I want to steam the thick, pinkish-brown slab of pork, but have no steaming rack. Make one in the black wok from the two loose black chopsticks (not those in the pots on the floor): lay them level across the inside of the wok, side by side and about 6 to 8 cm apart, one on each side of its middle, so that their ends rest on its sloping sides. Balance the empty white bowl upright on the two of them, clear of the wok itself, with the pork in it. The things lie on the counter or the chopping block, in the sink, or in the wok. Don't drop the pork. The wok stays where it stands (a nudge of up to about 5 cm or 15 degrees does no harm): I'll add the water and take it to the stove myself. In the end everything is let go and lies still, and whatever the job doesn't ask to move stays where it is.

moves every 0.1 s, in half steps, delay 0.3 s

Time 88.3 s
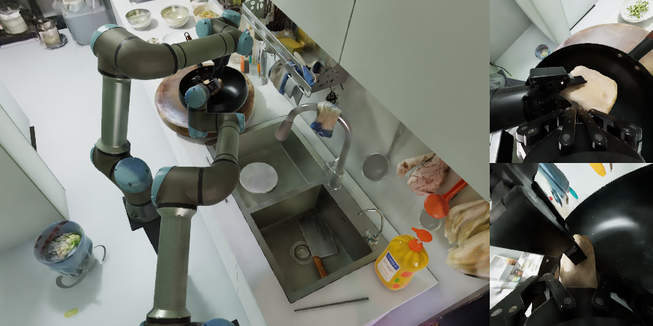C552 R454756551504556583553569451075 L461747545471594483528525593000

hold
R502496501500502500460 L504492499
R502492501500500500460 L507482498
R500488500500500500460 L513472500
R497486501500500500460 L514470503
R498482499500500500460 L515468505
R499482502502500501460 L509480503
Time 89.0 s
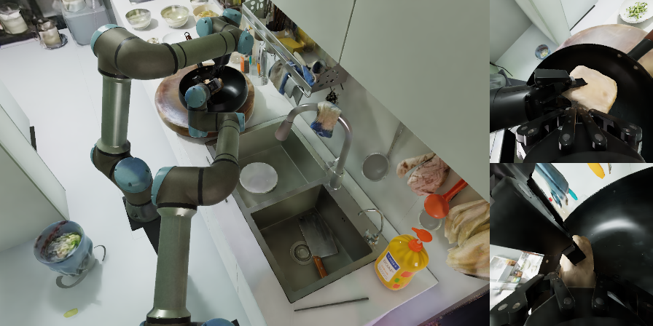C552 R454755551504556583553569451062 L462746545470594483528525592000

R496482499502500501460 L508478503
R497482501 L505476504
R500482500 L507470505
R497482501 L505474504
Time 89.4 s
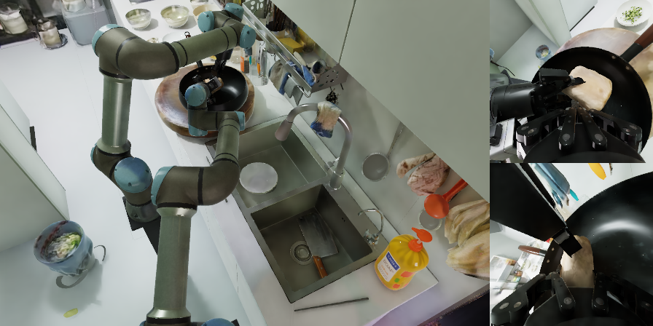C552 R454754551504556583553569450059 L464741546471594483528525593000

R498484499 L505478504
R498486499 L504486501
R497484501 L501488504
R497486501 L498488506
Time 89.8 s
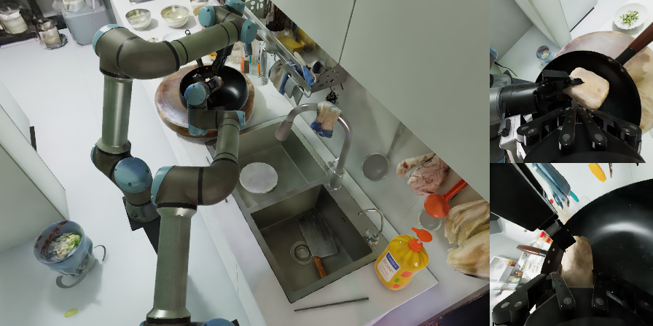C552 R455753551504556583552569450057 L465736547471594483528525593000

R497486501 L497484509
R498488499 L493486508
R498486499 L494488506
R498486499 L495490507
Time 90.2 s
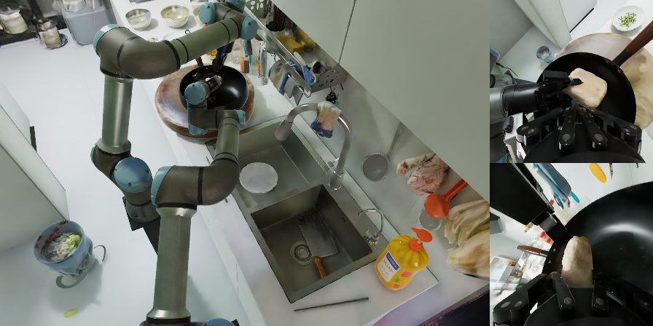C552 R455752551504556583552569450056 L465733548471594483528525593000

R497488501 L496490505
R497490501 L496490505
R497488501 L496492505
R498492499 L496492505
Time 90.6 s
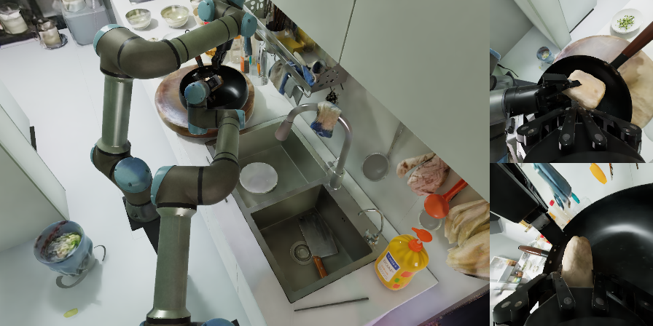C552 R455752551504556583552569450056 L465732549471594483528525593000

R498492499 L496494505
R498494499 L497494503
R497494501 L497494503
R497496501 L497494503
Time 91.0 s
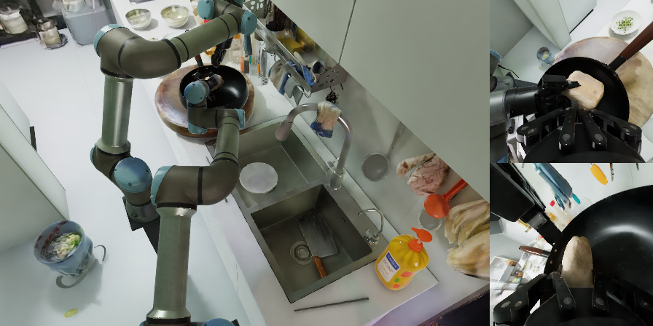C552 R454751551504556583552569450056 L464730550471594483528525593000

R500496500 L497494503
R500500500 L497494503
L497496503
L497496503
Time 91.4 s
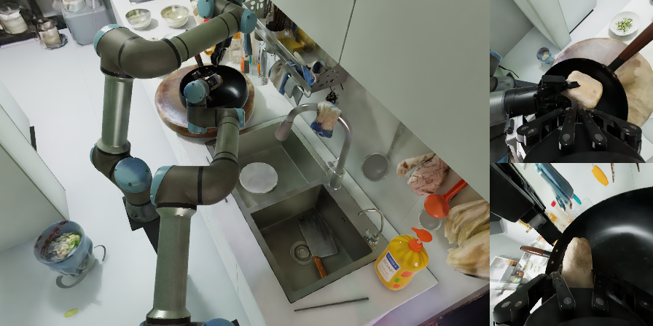C552 R454750551504556583552570451056 L464729550471594483528525593000

L497496503
R500500500 L497494501
L497494503
L497494503
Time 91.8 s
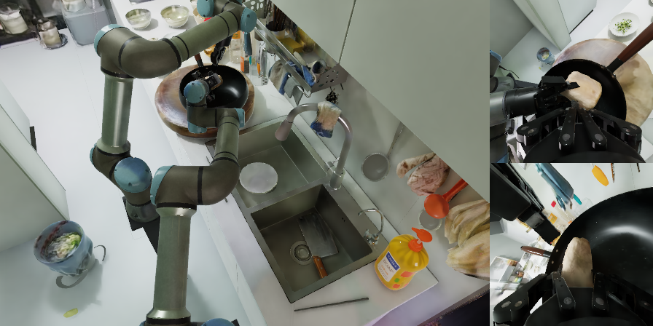C552 R454750551504556583552570451055 L464728551471594483528525593000

L497496503
hold
hold
hold
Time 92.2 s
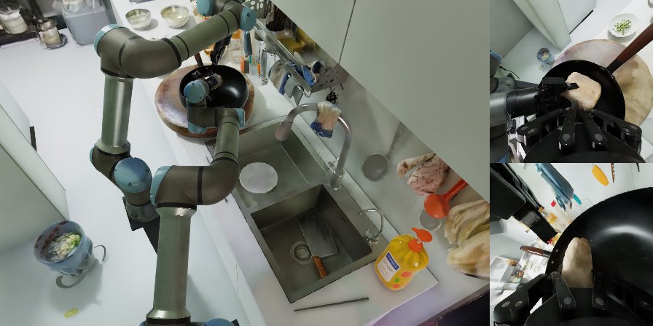C552 R454750551504556583552569451055 L464728551471594483528525593000

hold
R501488496501502504490 L501488503501506498500
R500478494502506511490 L503478503502510494500
R501470490504508514490 L504468506503514492500
R503468491506510515490 L507464505503514491500
R503468491506508515490 L506464506501514492500
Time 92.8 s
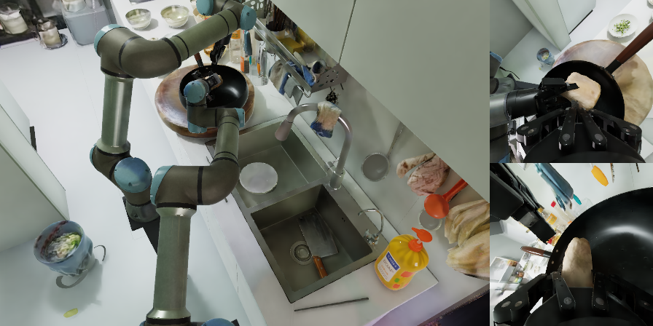C552 R454749551504556583551570450055 L463727552471594484530525592000

R504476495504506512490 L505474504500510494500
R503478491503504510490 L503480503502508494500
R505476487502506507490 L504484501502508494500
R502470482503506510490 L504478501502510494500
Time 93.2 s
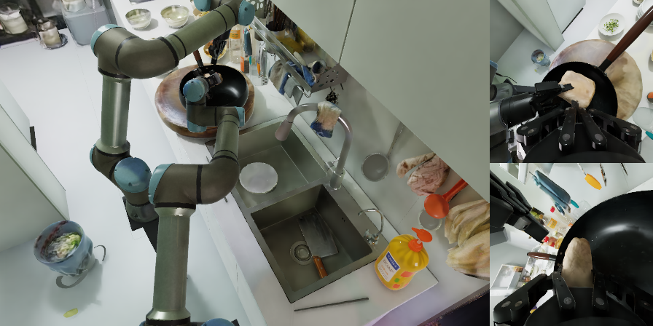C552 R454743549503553585540577450055 L464720553475596487540522589000

R501468484503508510490 L506478502500510494500
R500470483504506512490 L503478503502510494500
R501468484502506511490 L503478503502510494500
R500470483504506512490 L503476503502510494500
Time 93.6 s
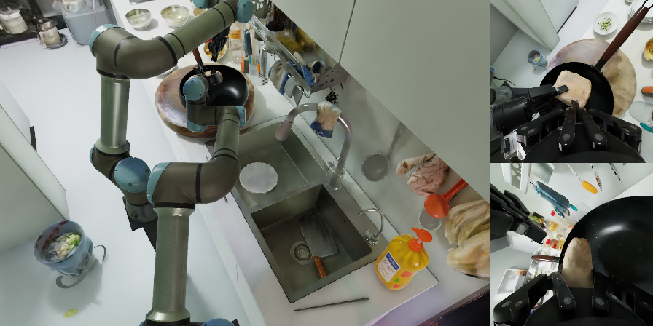C552 R454739547503552585534579450055 L465718553477597489545521587000

R504478489502504507490 L504482501502508494500
R503482484502504507490 L504486501502506494500
R502480482502504507490 L502488501502508494500
R502476475503506510490 L502488501500508494500
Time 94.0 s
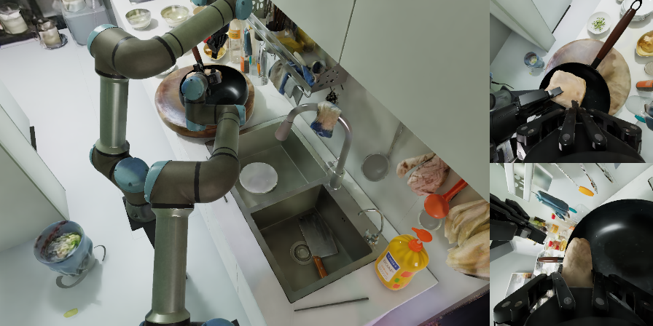C552 R454734544503551586528582450055 L466715554479597491551519584000

R502472477505506510490 L502486501500510494500
R500474475503506510490 L504488501502508494500
R500474477503506510490 L504486501502510494500
R500476477503506510490 L502486501502510494500
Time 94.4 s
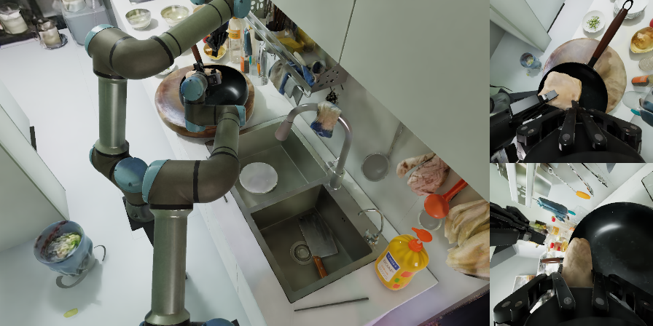C552 R454731541503550586522584450055 L466713554482598493555516582000

R499476478503506510490 L503488499499510496500
R499484485502504507490 L502490501501504496500
R499486485502504505490 L502494501501504496500
R498490482502502505490 L500494500501504496500
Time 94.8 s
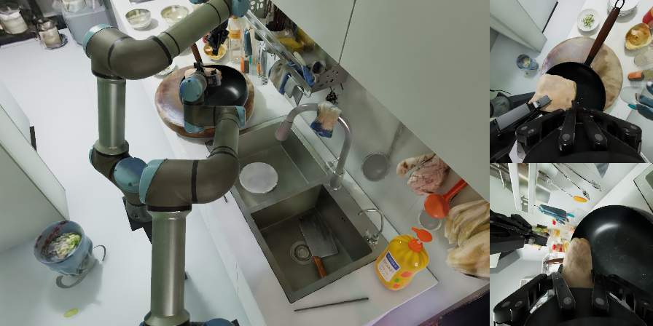C552 R454727537503549587515586451055 L467711554485599494561514578000

R499486478502504507490 L501494498501508496500
R498486480502504507490 L501494498501506496500
R501488484502504505490 L502494501501506496500
R499490485502502505490 L502494501
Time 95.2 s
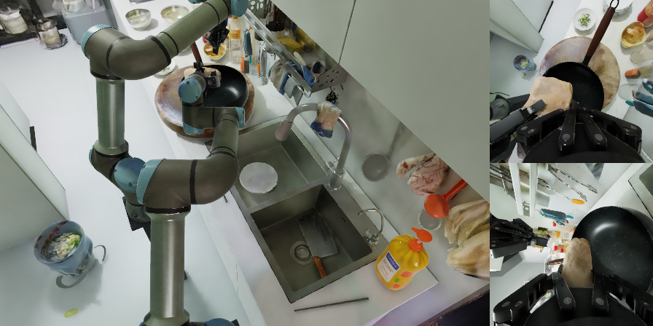C552 R454724533503548588510587452055 L467710555487599495564512576000

R498490487 L500496500501504498500
R498490487501502504490 L500496500501504496500
R500492487 L501496498
R501494490501502504490 L500496500501504498500
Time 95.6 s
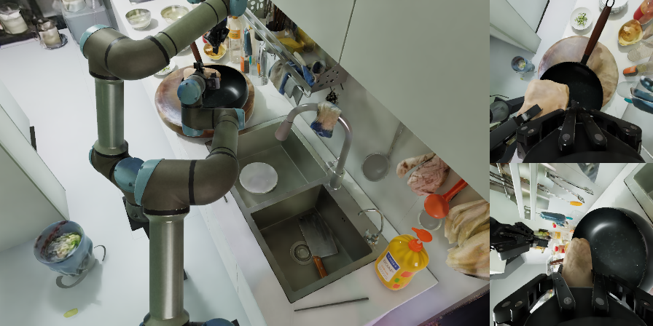C552 R454722531504547588506588453055 L467709555488599496566511574000

R499494491
R499494491501502503490 L500498500501504498500
R501494492 L503498499
R501494492501502503490
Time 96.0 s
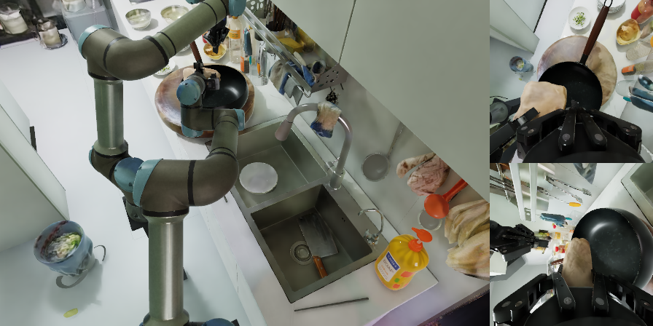C552 R454721529503547588504588453055 L467709555489599497568510573000

R498494493 L500498500501504498500
R500496494
R501496496501502503490 L500498500
R500496494
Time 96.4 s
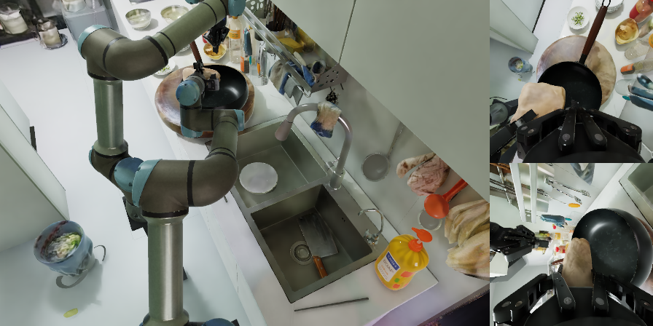C552 R454720527504547588502588453055 L467709555490599497569509572000

R500494494
R500496494 L500498500501502498500
R499496496501500503490
R500496494
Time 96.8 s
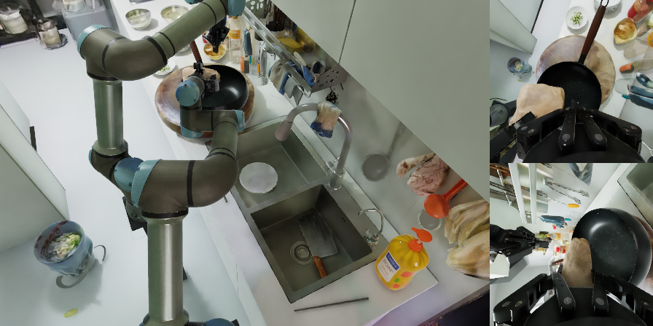C552 R454720527504546589501589454055 L467708555490599497570509571000

R500496494 L502500501500502500500
R502496494502502501490
R501496496 L502500501499504497500
R501496496
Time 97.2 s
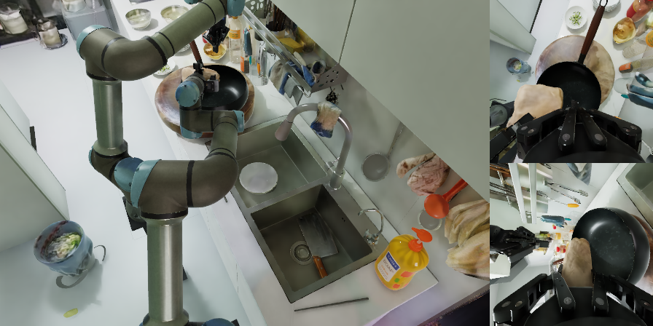C552 R453719526503546589500589454055 L467708555491600498570508571000

hold
hold
hold
hold
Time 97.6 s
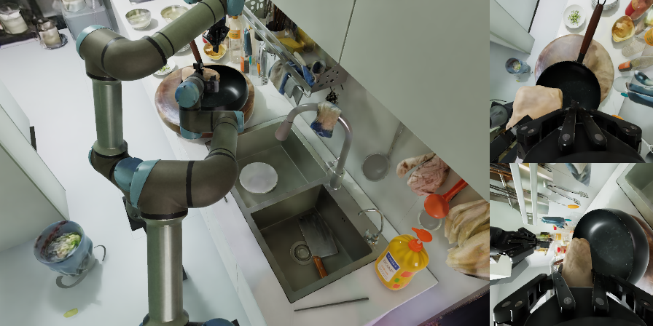C552 R454719525504545589499589455055 L468708555492600497571508570000

hold
R512490496500502500490
R547464480502508501490
R600428456502514501490
R652394428504522499490
R684368396507528498490
R704356363509534499490
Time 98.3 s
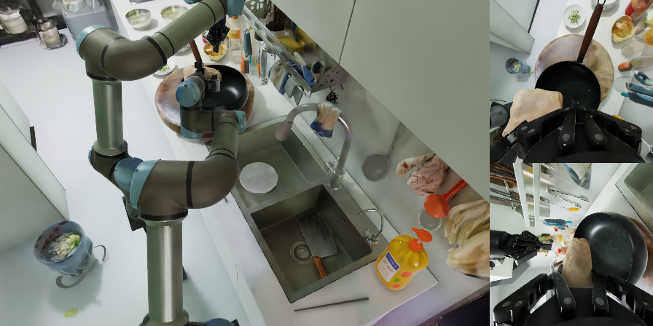C552 R461713522507545589497589455055 L468708555492600497572508569000

R711352330511538498490
R636408382507526498490
R629416365507526498490
R631416336507528498490
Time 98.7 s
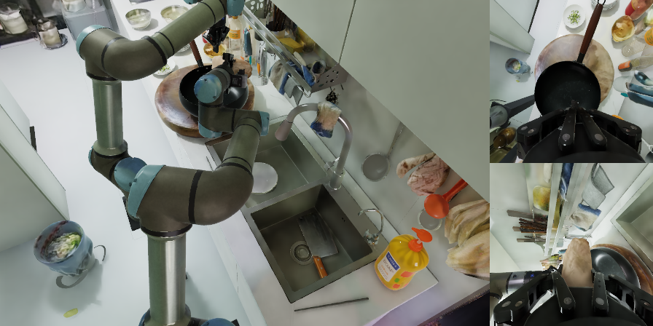C552 R491691503522541588491591460055 L468708555492600497572508569000

R619424351505526498490
R597436349505526498490
R592448333505528498490
R614436273510538497490
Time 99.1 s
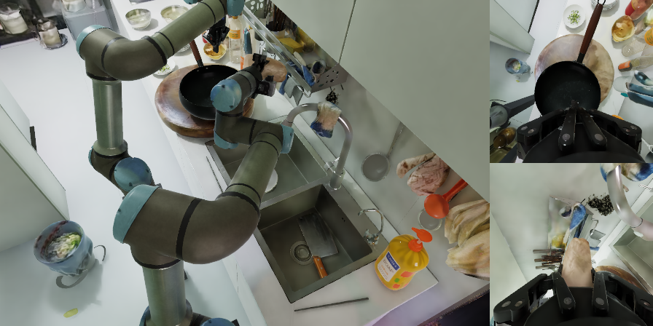C552 R517673475539536585485593467055 L468708555492600497572508569000

R582454300510532497490
R559474330507528498490
R540486372505520498490
R523496421503512499490
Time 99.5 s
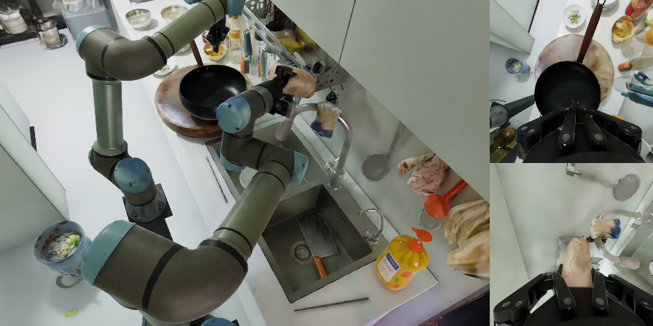C552 R534663442555531578482595475055 L468708555492600497572508569000

R511500468
R503502492
R502504501
R504504501
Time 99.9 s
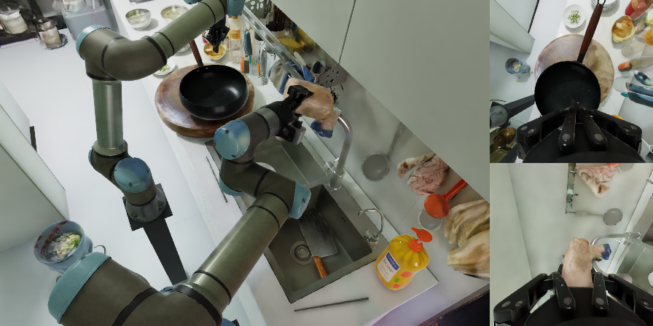C552 R540659421564528572480596480055 L468708555492600497572508569000

R504504501
R502504501
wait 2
R510500495498502499490
R538498475498508499490
R578492446497516501490
R610486413497524503490
R633486383495530502490
R646482354495536502490
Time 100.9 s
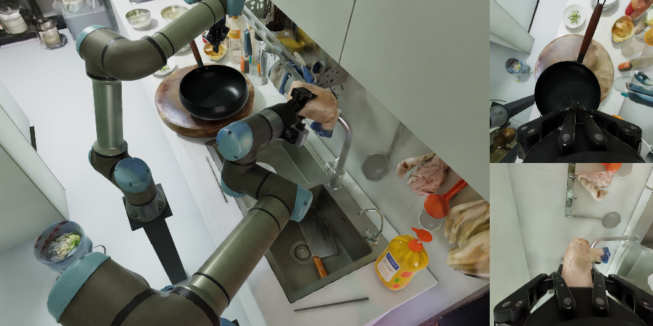C552 R547660416567529568479596480054 L468708555492600497572508569000

R648484329494538504490
R639484311495542507490
R623486297495542507490
R603486294498542506490
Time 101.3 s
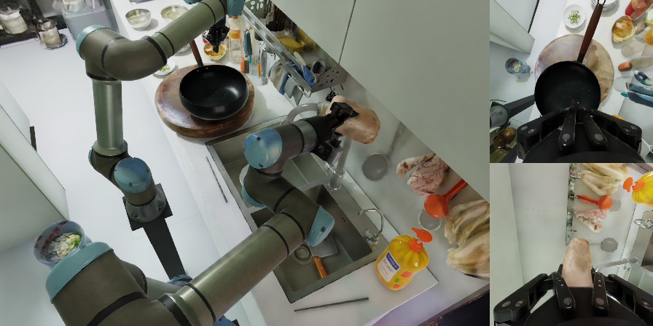C552 R569657396578532554474595481054 L468708555492600497572508569000

R581490297498540506490
R558492313498538506490
R539494332498534506490
R522494362501528504490
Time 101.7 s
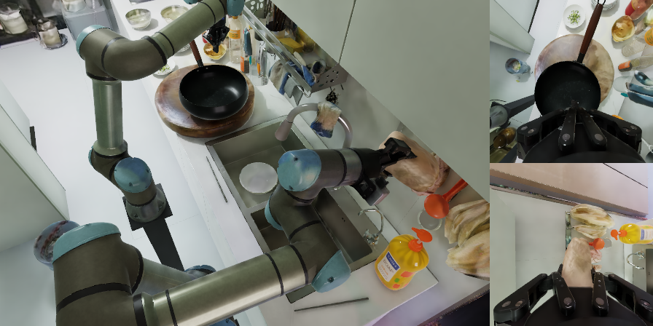C552 R593655355588537529465593488054 L468708555492600497572508569000

R513496395501522504490
R505498436499514502490
R501498473
R500496494
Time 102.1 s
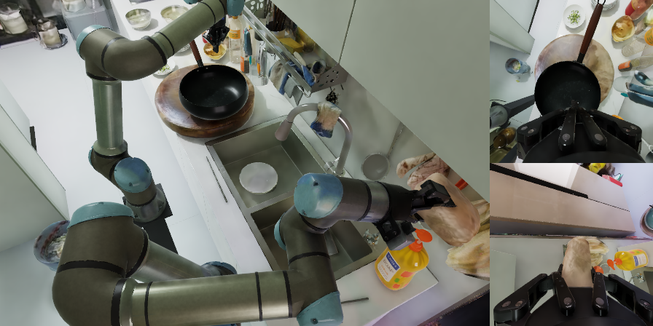C552 R598654330591540512460592495054 L468708555492600497572508569000

hold
hold
hold
L502510494
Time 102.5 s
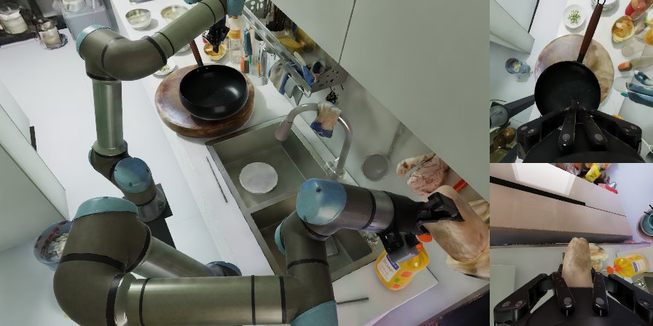C552 R599654324591541508459591496054 L468708555492600497572508569000

L512538479497508497500
L524576455493516491500
L533608429488526485500
L534628408485530482500
L526636393485534482500
L516632387485532482500
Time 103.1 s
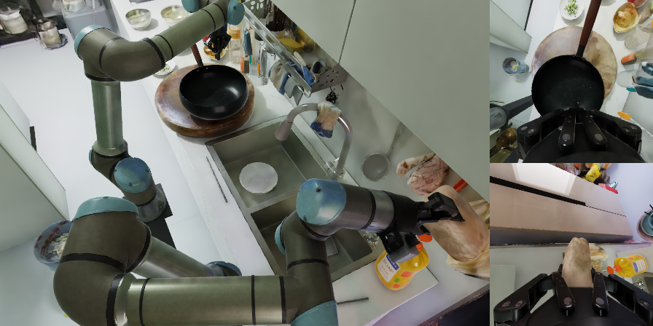C552 R599654324591541508460591496054 L470718550495600494576507565000

L506618390487530483500
L500592407491524484500
L498558438495516490500
L499522472498506495500
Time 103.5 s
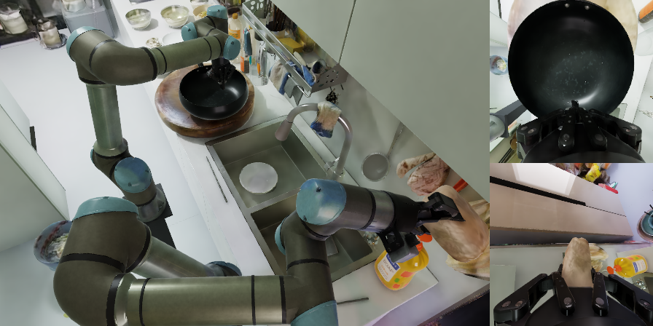C552 R599654324591541508460591496054 L474745528505598483589503546000

L503502492
L503496499
hold
hold
